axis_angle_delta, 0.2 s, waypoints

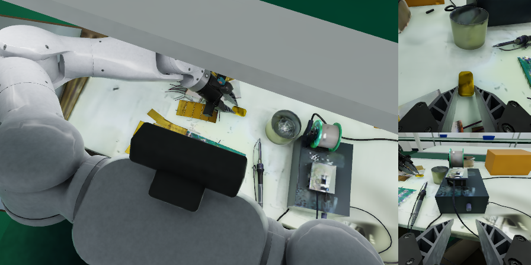R 40 -343 101, 86 11 -51, 13 -99 0, 33. L 340 -18 20, 0 -71 -71, -100 0 0, 25. Camera 25 -25 834, 25 9 -96, 34 -94 0

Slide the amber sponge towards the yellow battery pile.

right position: 0.1 0.0 0.0; rotation: 0.91 0.30 0.27 0.7; gripper: 3.4
left position: 0.3 0.3 -0.5; rotation: -0.33 -0.91 -0.25 0.1; gripper: 1.4
